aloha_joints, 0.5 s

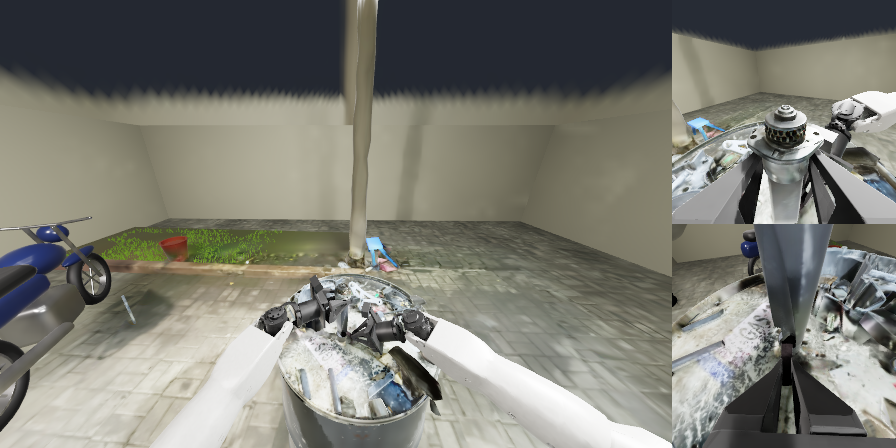R joints -38 -42 54 96 -38 -27 32, 609 -10 35, 29 81 -51, 94 -33 0, 11. L joints 21 30 -25 -100 36 14 37, 630 33 175, 43 -90 2, -90 -43 -1, 47. Torso joints -272. Base. Camera 143 60 608, 94 -1 -34, -1 -100 0
[0.362, 0.529, -0.428, -1.752, 0.637, 0.247, 0.651, 0.52, -0.671, -0.732, 0.951, 1.683, -0.668, -0.471, 0.553, 0.12, -0.272, 0.000, 0.000, 0.000]

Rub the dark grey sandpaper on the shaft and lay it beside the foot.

[0.362, 0.531, -0.429, -1.755, 0.633, 0.259, 0.644, 0.01, -0.690, -0.740, 0.932, 1.722, -0.689, -0.531, 0.553, 0.00, -0.272, 0.000, 0.000, 0.001]
